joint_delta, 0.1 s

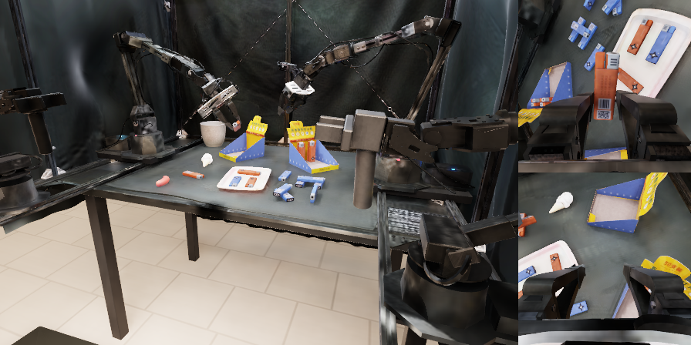R joints -13 -17 32 -2 34 7, 93 -82 211, 17 62 -77, 95 -30 -4, 45. L joints -6 -12 37 6 24 45, -31 58 177, -5 -66 -75, -57 64 -53, 24. Camera -979 -378 350, 89 33 -32, 35 -94 0

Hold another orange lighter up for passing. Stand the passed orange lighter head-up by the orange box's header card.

R541499486517464470501 L530476500499449433476
